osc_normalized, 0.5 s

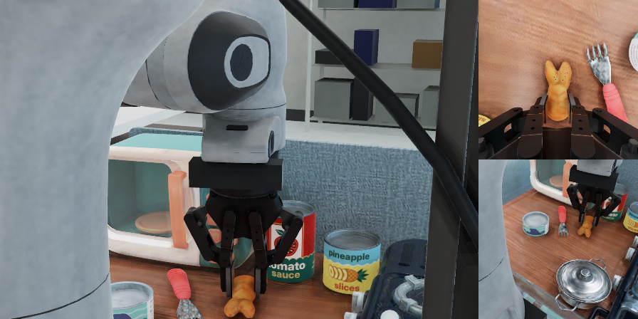R 347 -8 24, 0 0 -100, -26 97 0, 23. Camera -272 -252 332, 90 36 -24, 37 -93 0

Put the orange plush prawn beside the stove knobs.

[-0.006, -0.008, 0.075, 0.001, 0.000, 0.007, 1.00]
